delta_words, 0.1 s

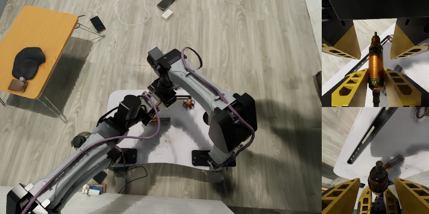R -16 608 196, -22 95 -21, 68 -1 -74, 66. L -44 613 168, 54 66 52, 69 0 -72, 29. Camera 717, -2 97 26, 100 2 0

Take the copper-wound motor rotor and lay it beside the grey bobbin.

R right 0 tipaway 0 close 1 L close 29
